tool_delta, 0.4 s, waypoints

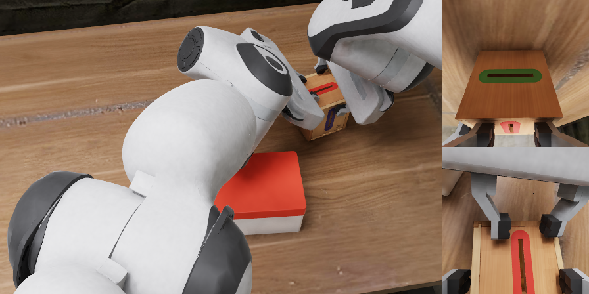R 202 773 704, -34 93 12, -34 -24 91, 78. L 154 766 697, 71 64 30, -40 0 92, 33. Camera 866, 0 80 59, 100 0 0

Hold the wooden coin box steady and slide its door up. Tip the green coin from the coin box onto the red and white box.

R500503501500499500501 L509498504500500500501
